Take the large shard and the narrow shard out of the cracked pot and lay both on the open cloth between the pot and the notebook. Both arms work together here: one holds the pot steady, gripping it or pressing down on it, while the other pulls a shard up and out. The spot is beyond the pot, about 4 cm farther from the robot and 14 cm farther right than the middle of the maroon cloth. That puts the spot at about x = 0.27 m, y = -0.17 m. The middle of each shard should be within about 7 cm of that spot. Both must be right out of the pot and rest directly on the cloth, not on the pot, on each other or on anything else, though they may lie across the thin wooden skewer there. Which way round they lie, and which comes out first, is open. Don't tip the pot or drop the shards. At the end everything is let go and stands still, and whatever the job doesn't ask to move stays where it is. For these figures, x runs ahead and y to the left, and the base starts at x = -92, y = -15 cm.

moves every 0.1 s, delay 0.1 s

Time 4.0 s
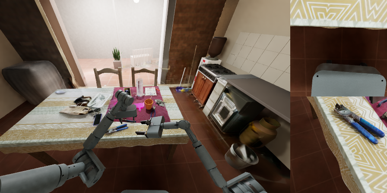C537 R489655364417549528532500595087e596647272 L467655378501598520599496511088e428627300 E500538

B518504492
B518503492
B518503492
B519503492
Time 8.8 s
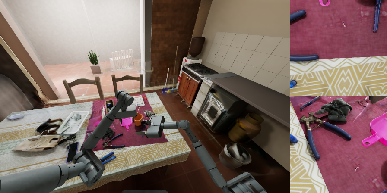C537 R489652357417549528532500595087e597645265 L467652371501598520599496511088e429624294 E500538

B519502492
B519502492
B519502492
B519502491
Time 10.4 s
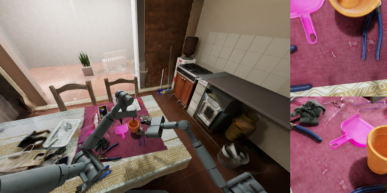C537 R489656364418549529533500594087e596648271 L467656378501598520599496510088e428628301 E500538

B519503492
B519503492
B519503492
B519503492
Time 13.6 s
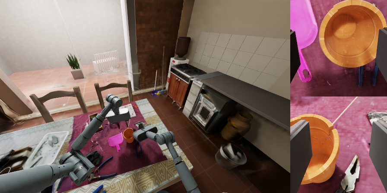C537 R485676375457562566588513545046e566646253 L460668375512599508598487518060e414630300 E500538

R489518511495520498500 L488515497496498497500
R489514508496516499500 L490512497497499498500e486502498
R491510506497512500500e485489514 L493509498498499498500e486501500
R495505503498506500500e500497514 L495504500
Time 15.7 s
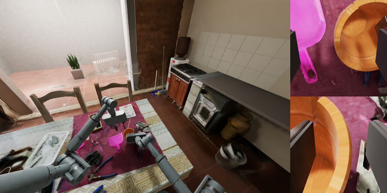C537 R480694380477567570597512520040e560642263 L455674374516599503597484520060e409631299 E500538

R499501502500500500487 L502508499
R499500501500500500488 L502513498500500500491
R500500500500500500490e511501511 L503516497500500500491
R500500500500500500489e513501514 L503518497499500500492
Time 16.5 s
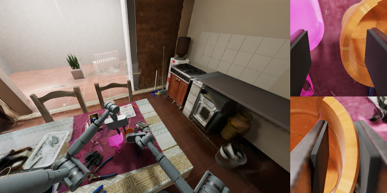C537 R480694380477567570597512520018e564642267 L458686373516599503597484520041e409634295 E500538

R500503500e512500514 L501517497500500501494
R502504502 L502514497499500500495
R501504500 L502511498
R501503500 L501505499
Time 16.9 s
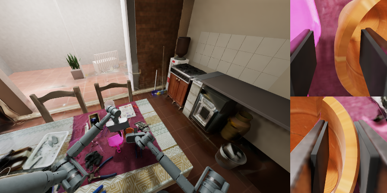C537 R479694380476567570597514520018e566642269 L458692372515599502597484521033e408635294 E500538

Re505500506
Re505500505
hold
hold
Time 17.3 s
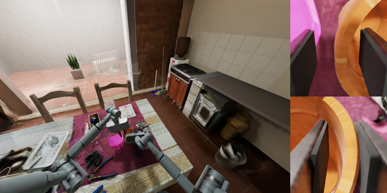C537 R479694381476567571597514520018e566642270 L458693372515599502597485521033e408635294 E500538

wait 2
L501500500501498500495
L503500500501496500495
L502500499500497500489
L501500499500499500489
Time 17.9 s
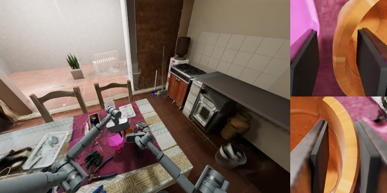C537 R479695381476567571597514520018e566642270 L459693372515599503596484524022e409636293 E500538

L500500500500499500489
L500500501500499500490
L501500500500500500493
L500500500501500500494
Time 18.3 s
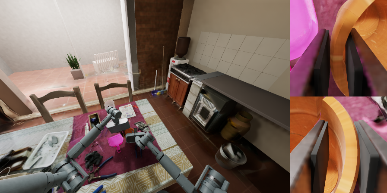C537 R479694381476567571597514520018e566642270 L459693372515599503596484523011e409636293 E500538

L500500501501499500494
L500500500500499500495
L500500500500499500505
L500498500
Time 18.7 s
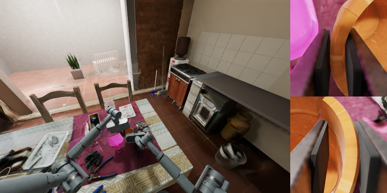C537 R478694381476567571597514520018e566642270 L459693372515599503596484523011e409636293 E500538

L500495500
L499493500
L498493500
R502501500 L497491499e493497504
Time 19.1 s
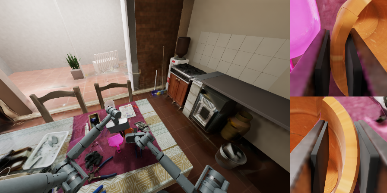C537 R478694380475567570597515520018e566642270 L459691371515599504596485525011e408636293 E500538

L496490499e492497503
R501502500 L491485498
R501502499 L490479497
L492472498
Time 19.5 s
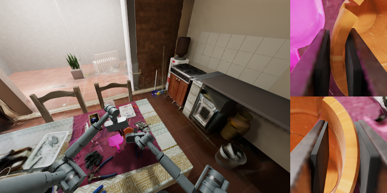C537 R478695380476567570597515520018e566642270 L457686370515599503596485525011e406635294 E500538

L494466499
L495463500
L495463500
L496473501
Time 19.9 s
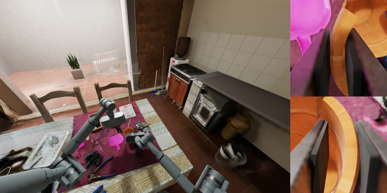C537 R478695380476567570597515520018e566642270 L454671369515599503596485525011e405632297 E500538

L498483501
L499492500
hold
hold
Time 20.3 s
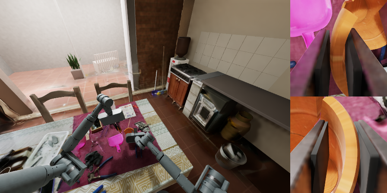C537 R478695380476567570597515520018e566642270 L453665369515599504596485525011e405631299 E500538

hold
L496501508502497496500
L493501516505494492500
L489502523508490488500
L486503529509486485500
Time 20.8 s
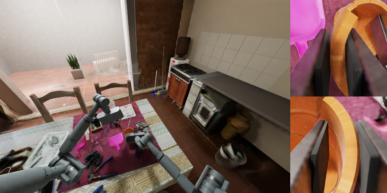C537 R478695380476567570597515520018e566642270 L451664377526596513590471532011e403633295 E500538

L484503530509485485500
L484503529510486485500
L484505529509486484500
L485506529509486484500
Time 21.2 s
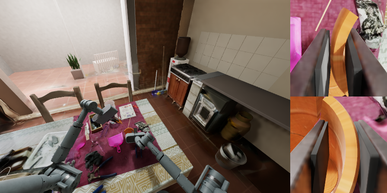C537 R478695380476567570597515520018e566642270 L444665391543583535571445544011e401639286 E500538

L485510530510486485500
L486514530509486484500
L489526528508487486500
L491536527507489488500
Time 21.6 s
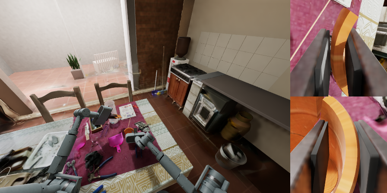C537 R478695380476567570597515520018e566642270 L438670406550565557546424546011e403644278 E500538

L498545516503494492500
L502549508501498497500
L504548505
L504546504
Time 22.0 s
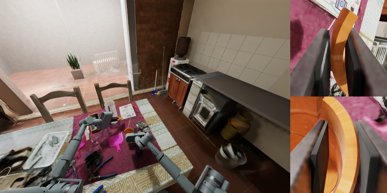C537 R478695380476567570597515520018e566642270 L438691411552559562537419545011e405645275 E500538

L503534502
L501523500
L500515501
L500511500
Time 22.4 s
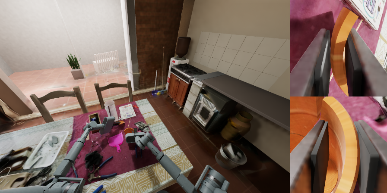C537 R478695380476567570597515520018e566642270 L440703411552559561537419546011e405645276 E500538

L500504500500500500514
hold
L500500500500500500490
L500501500500500500489
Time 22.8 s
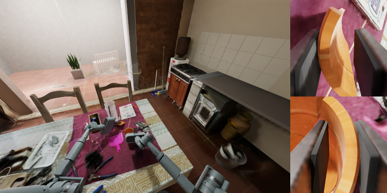C537 R478695380476567570597515520018e566642270 L440704411552559562537419546019e405645276 E500538

hold
hold
hold
hold
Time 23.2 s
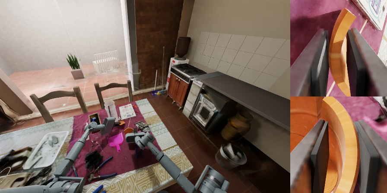C537 R478695380476567570597515520018e566642270 L440704411552559562537419546013e405645276 E500538

L500500500500500500505
L500500500500500500505
L500501500500500500515
L500501500500500500514
L501501500500500500517
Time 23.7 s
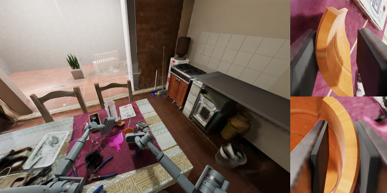C537 R478695380476567570597515520018e566642270 L440704411552559561537419546032e405645276 E500538

L501501501500500500514
L500501501500500500517
L500501500500500500514
L496501495
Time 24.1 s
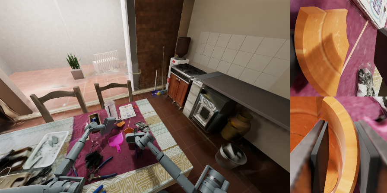C537 R478695380476567570597515520018e566642270 L440704412552559562537419546061e405645275 E500538

L492501490
L490501487
L489502485
L493501491
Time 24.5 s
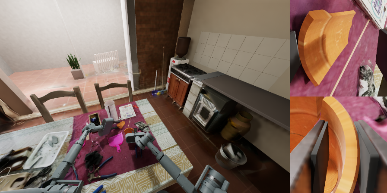C537 R478695380476567570597515520018e566642270 L437704408552559562537419546061e404646273 E500538

L498501497
hold
hold
hold
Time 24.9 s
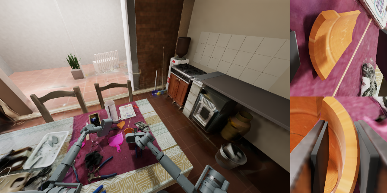C537 R478695380476567570597515520018e566642270 L435704407552559562537419546061e402646272 E500538

L503490497499505504500
L505480494499511507500
L508468492499516510500
L510459490499520513500
L511463490499522514500
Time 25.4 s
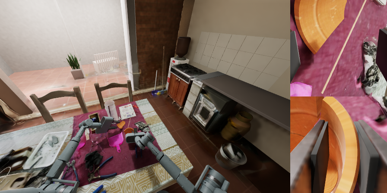C537 R478695380476567570597515520018e566642270 L439692401556568547558427537061e397643277 E500538

L511471489498522514500
L511478489499521513495
L512483489499521513495
L513488488498522513495
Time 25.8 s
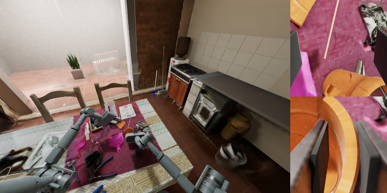C537 R478695380476567570597514520018e566642270 L444683395552581526581443514056e391636289 E500538

L513490488499522513500
L513493487499521514495
L514496487498521514500
L514496487498522513495
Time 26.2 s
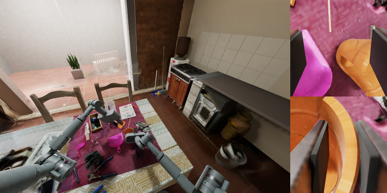C537 R478695380476567570597514520018e566642270 L449680388540591507591461486050e392627301 E500538

L514496487498522513500
L514497487498521514495
L515497486498522513500
L514509488499518511494
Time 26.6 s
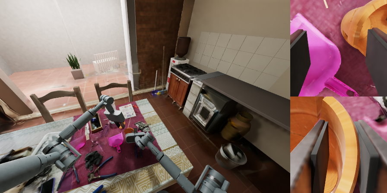C537 R478695380476567570597514520018e566642270 L455680381521598494587479456043e397619310 E500538

L512520490499514509495
L509525492499508504500
L506526496
L503522497500500501495
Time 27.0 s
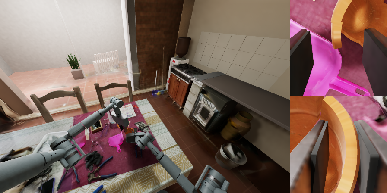C537 R478695380476567570597514520018e566642270 L459689379512599492582485445039e403617312 E500538

L501517497499500501495
L501508498
L500502499
hold
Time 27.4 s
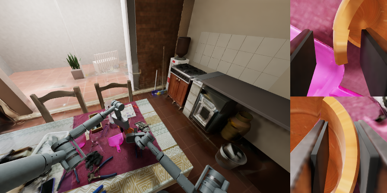C537 R478695380476567570597514520018e566642270 L459693378511599491583486445034e404619311 E500538

hold
L501500501500500499495
L502500502501500499495
L502500501500500500489
L501500499500500500489
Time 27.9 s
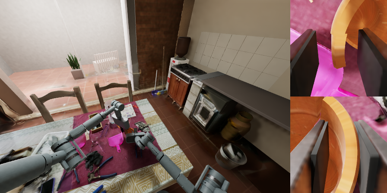C537 R478695380476567570597514520018e566642270 L460693379512599491582485445027e404619311 E500538

L500500500500500500489
L500500500500500500489
L500500500500500500492
L500500500500500500494
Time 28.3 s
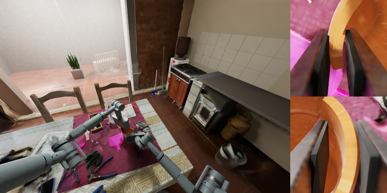C537 R478695380476567570597514520018e566642270 L460693379512599492582486445009e404619311 E500538

L500500500500499500495
L501500500500499500495
L500500500500500500495
L500500500500500500505
L500498500
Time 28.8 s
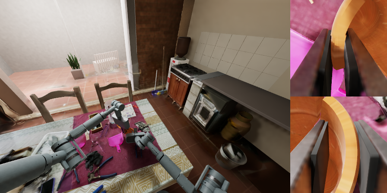C537 R478695380476567570597514520018e566642270 L460693379512599492582486445008e404619311 E500538

L499495500
L499494501
L499494501
L497492500
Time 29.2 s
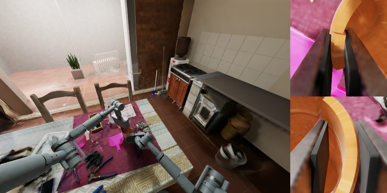C537 R478695380476567570597514520018e566642270 L460691379512599491582485445008e403618311 E500538

L495490501
L491484502
L488479502
L491472503
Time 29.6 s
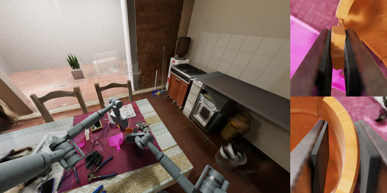C537 R478695380476567570597514520018e566642270 L456685379512599491582485445008e401617312 E500538

L494466504
L496470504
L497476504
L498481503
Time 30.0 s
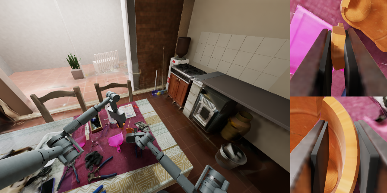C537 R478695380476567570597514520018e566642270 L454672380512599491582485445008e399614314 E500538

L498485502
L499493501
L500498501
hold
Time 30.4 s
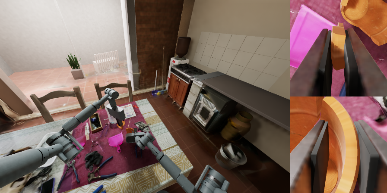C537 R478695380476567570597514520018e566642270 L454668380512599491582485445008e399612315 E500538

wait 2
R501499500 L499501503501495497500
R501496500 L500501505503489494500
R501498500500500500507 L499502507504484492500
L499502508505480490500
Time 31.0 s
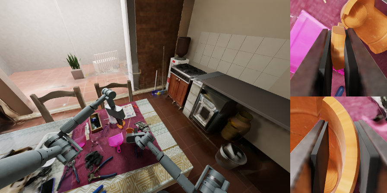C537 R479694380476567570597513520018e567642270 L454667383519598497587481455008e397616312 E500538

R500500500500500500514e507498511 L498503508506479489500
R500500500500500500509e509498513 L498504508506479489500
R501499502501500499509 L498504508505479489500
R500500500500500500509 L499503508505480489500
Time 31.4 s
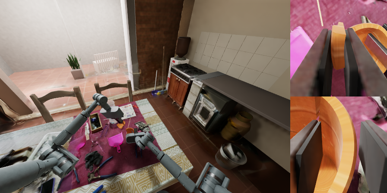C537 R479695380477567570597513520032e569642272 L454668387534593514593468483008e393626302 E500538

R501492500 L498503508505479489500
R504486500 L499503507505479489500
R504476501 L499505507505479489500
R505469501e512497515 L499506508506479489500
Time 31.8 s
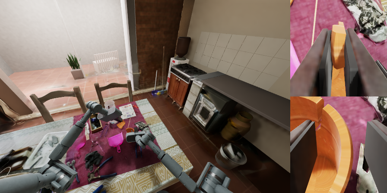C537 R481689380476568570597513520037e571642273 L453668393541583537586451514008e396638287 E500538

R516466497e522501513 L500508508506480489500
R527465493 L500510508505479489500
R539472487 L500518509505479489500
R547477482 L502525509505480488500
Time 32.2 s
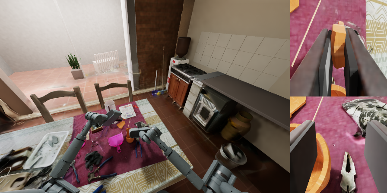C537 R491673377476567570597513520037e580644275 L452672399539571559568435534008e405646273 E500538

R541485484 L503539508503486492500
R531489487 L504550507501492496500
R515496492 L504552506500496498500
R502501496 L504551505e491500502
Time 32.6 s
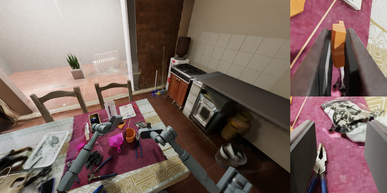C537 R507668373477567571597513519037e591647271 L454691403535565567556428541008e412650264 E500538

R498502497 L502538503e487499504
R498502497 L499527500
R498501497 L500516500
R498501497 L500512499
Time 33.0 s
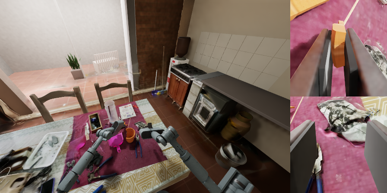C537 R506668372477567570597513520037e592647271 L454704403535566566555428542008e410650264 E500538

R499501498 L500506500500500500514
Le494500502
L500500500500500501491e494500502
L500500500500501501489
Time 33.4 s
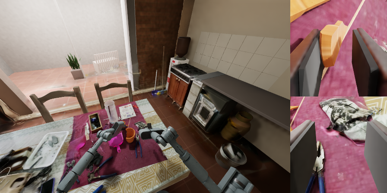C537 R505668372477567570597513520037e592647271 L454705403535566567555428542011e409650264 E500538

hold
hold
hold
hold
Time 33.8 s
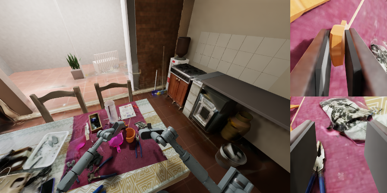C537 R505668372476567570597513520037e592647271 L454705403535566566556428542010e409650264 E500538

L500501499
hold
L500502499500500500505
L501503499500500500505
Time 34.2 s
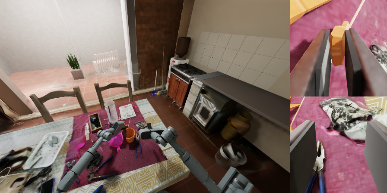C537 R505668372476567570597513520037e592647271 L454705403535566567556428542014e409650264 E500538

L501504499500500500507
L501503499500500500506
L501503498500500500506
L501503498500500500505e493500500
